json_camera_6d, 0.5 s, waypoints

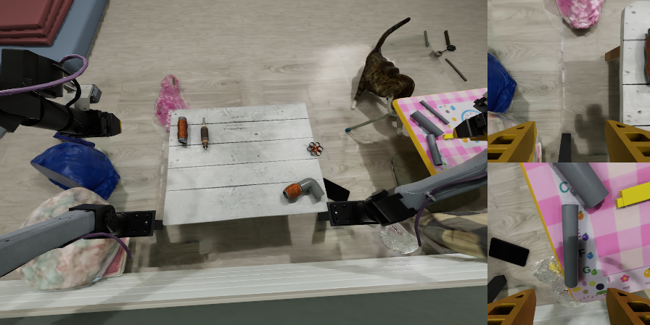R 749 -89 587, -1 28 96, 99 12 -2, 50. L -395 -98 497, -6 -3 100, 100 -6 6, 50. Camera 615, 2 -34 -94
{"right": {"position": [0.749, -0.089, 0.587], "rotation": [0.116, -0.954, 0.275, 0.993, 0.115, -0.018], "gripper": 0.050}, "left": {"position": [-0.395, -0.098, 0.497], "rotation": [-0.061, -0.998, -0.033, 0.996, -0.063, 0.056], "gripper": 0.050}}

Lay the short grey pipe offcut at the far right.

{"right": {"position": [0.750, -0.087, 0.586], "rotation": [0.117, -0.951, 0.285, 0.993, 0.119, -0.010], "gripper": 0.050}, "left": {"position": [-0.395, -0.099, 0.488], "rotation": [-0.039, -0.997, -0.062, 0.998, -0.042, 0.048], "gripper": 0.051}}
